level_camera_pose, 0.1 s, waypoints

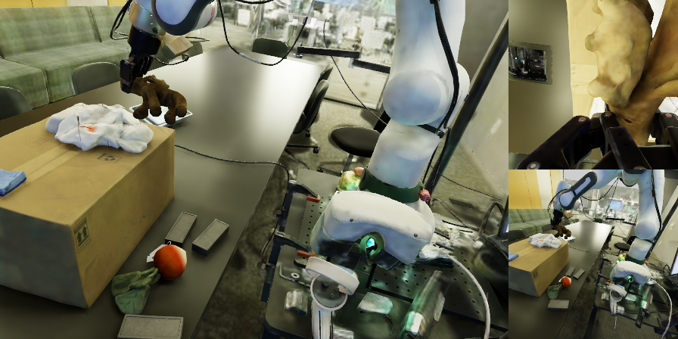R -297 283 808, -34 94 6, -15 1 -99, 32. Camera 678, 8 52 85, 99 -15 0
R426571452466594506485501401032

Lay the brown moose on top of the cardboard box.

R412568437467594507479500402000
